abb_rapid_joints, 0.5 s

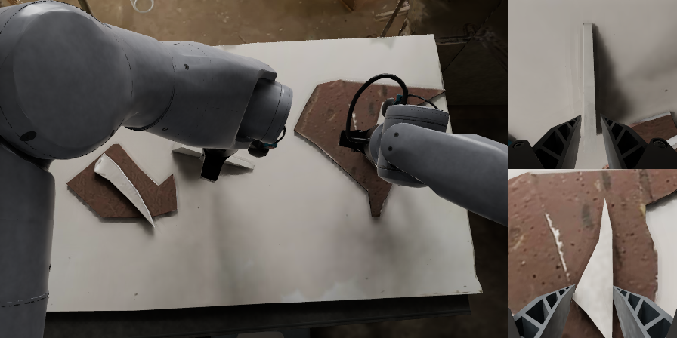R joints -36 -38 -3 -98 123 14 -55, 398 -206 20, 29 -5 -96, -17 -99 0, 34. L joints -9 -95 62 -82 -67 39 -28, 384 90 50, 6 29 -96, -97 26 1, 18. Camera 145 -1 850, 25 1 -97, 0 -100 -1
T_ROB_R: MoveAbsJ [-36.5,-37.6,-2.9,-98.3,123.3,14.2,-55.2], vmax, fine, tool0;
T_ROB_R: g_MoveTo 34.0;
T_ROB_L: MoveAbsJ [-9.4,-95.3,62.0,-82.1,-67.0,38.7,-28.1], vmax, fine, tool0;
T_ROB_L: g_MoveTo 18.4;

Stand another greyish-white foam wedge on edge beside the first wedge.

T_ROB_R: g_MoveTo 27.6;
T_ROB_L: MoveAbsJ [-12.8,-94.6,61.2,-84.6,-67.3,39.1,-29.0], vmax, fine, tool0;
T_ROB_L: g_MoveTo 18.3;
